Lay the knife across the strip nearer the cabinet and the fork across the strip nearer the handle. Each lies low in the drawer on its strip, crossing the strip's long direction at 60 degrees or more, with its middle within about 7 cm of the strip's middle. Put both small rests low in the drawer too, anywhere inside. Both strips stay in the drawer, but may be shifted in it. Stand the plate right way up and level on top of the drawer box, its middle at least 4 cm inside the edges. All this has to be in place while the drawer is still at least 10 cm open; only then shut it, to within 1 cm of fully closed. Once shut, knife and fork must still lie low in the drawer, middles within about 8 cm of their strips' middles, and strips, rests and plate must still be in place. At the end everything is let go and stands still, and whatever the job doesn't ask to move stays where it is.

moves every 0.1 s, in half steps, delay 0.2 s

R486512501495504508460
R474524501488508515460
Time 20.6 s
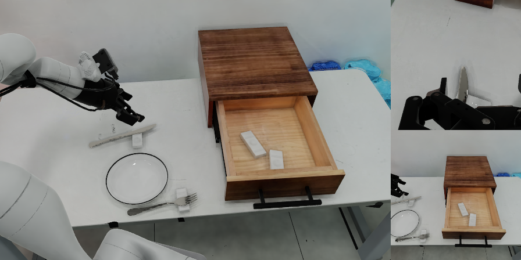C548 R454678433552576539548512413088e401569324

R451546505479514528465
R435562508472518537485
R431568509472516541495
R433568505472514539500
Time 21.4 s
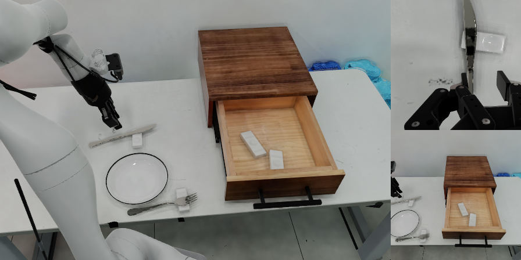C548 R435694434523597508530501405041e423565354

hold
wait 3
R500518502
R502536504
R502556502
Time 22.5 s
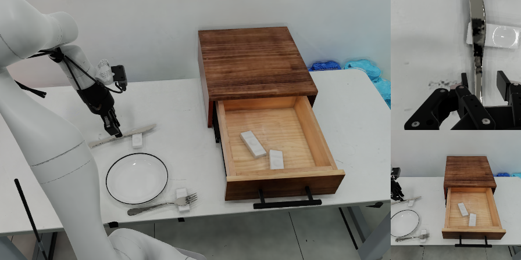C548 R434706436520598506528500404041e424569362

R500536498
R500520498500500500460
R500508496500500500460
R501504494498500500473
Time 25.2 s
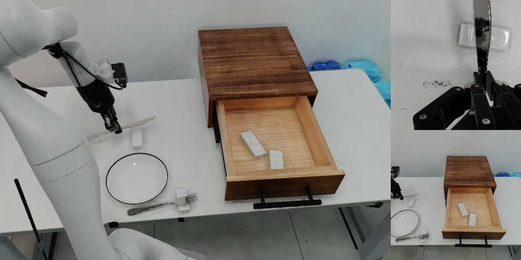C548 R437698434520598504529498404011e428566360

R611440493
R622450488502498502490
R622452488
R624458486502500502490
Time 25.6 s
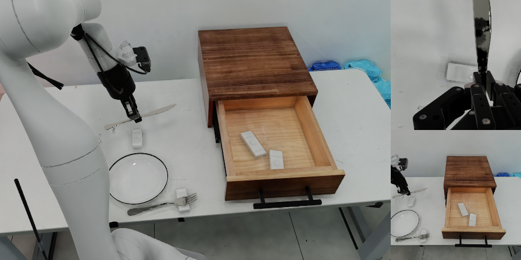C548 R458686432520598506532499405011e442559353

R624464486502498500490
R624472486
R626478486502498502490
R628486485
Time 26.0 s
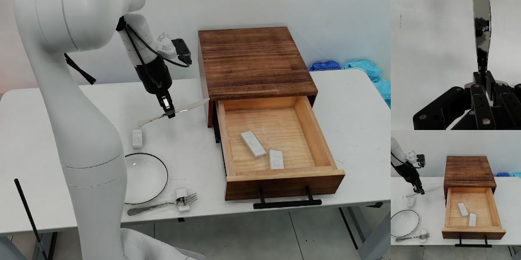C548 R484679429521598506534499406011e460554349

R628490485502500502490
R626496484502498502490
R628500487
R628504487502498502490
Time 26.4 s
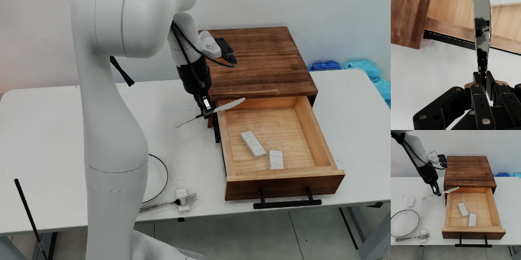C548 R510677425520598507537499407011e478554345

R628504487
R618504486502500500490
R608504487
R575502491502500502490
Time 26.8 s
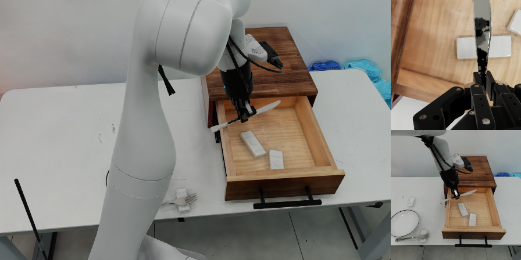C548 R533677422520598507539499408011e493556342

R553502495
R526500499
R512498499
R504498500
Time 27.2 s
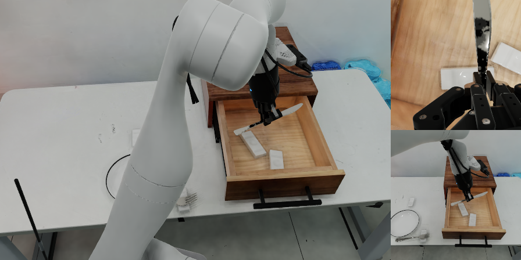C548 R547678421519598508539500408011e503559341

R504498502
R504498502
R504496500
R502498500
R502498500
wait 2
R502518502
R504536504
R502564502
R500580500
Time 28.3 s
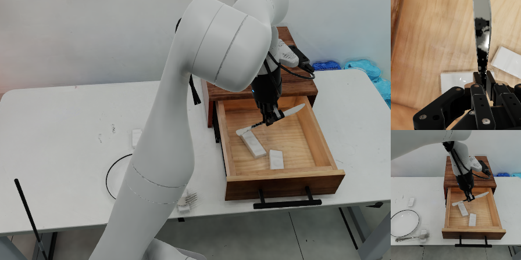C548 R548680421519598509539501408011e504560341

R498574496
R498560496
R500544498
R498536498
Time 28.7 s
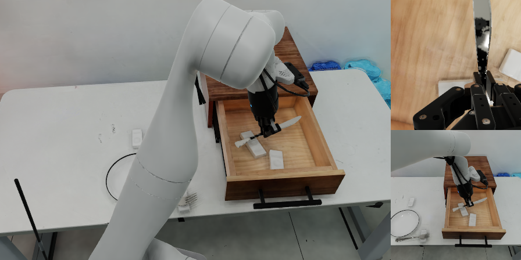C548 R548695422519598509539501408011e506563346

R498520498
R498508498
R500502500498498500520
R500502500498498500520
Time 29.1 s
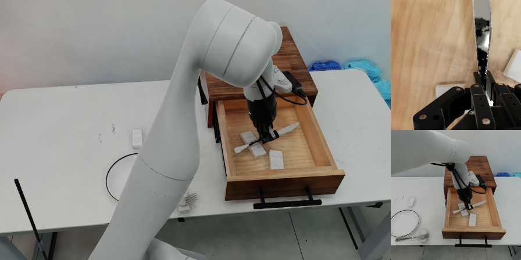C548 R548699422519598508539500408011e507564348

R500502500500500500515
hold
hold
hold
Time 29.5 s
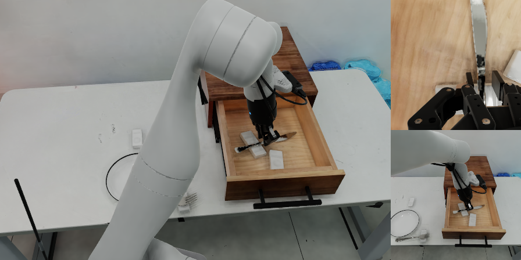C548 R548699422519598508539500408030e507564348

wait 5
R500478500
R500456500
R494416503
R488392501502504500500
R451398487508514503500
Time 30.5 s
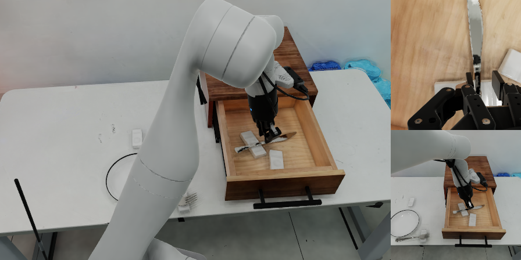C548 R548693421519598507539499408030e506562345

R415420469512522505500
R388456453511526507500
R381482448513528507500
R379498444515530508500
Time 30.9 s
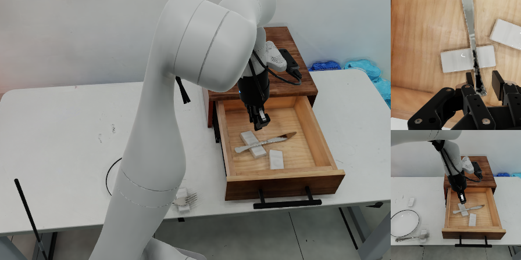C548 R535676416516598510527505404030e496555334

R381500444516530506500
R381504444516530504500
R381510446516530504500
R383514444516530502500
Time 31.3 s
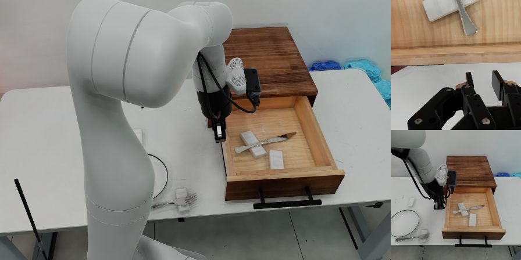C548 R506677404513597518499519402030e473548317

R385518444516530500500
R385522444516530500500
R387526445516532498500
R389528447517532496500
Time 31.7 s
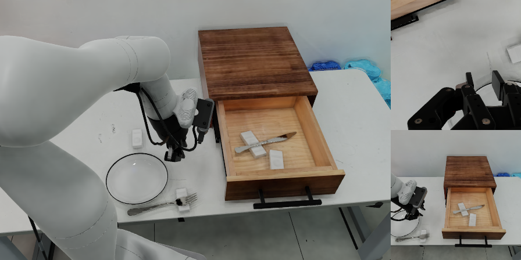C548 R484681394515596525478528407030e450549303

R393528447517532494500
R395528447517532494500
R394528449517532492500
R404526456517528490500
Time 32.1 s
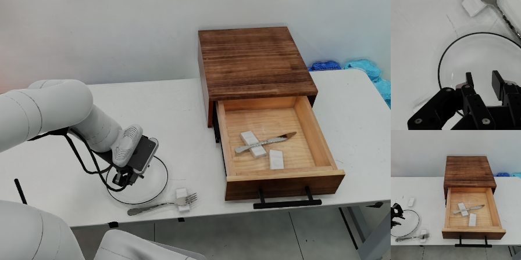C548 R458687383521593531455538419030e417562285

R407524461517528490500e386666392
R431516471513520491500e423634422
R450510481511514493500e451600447
R478502496506506497500
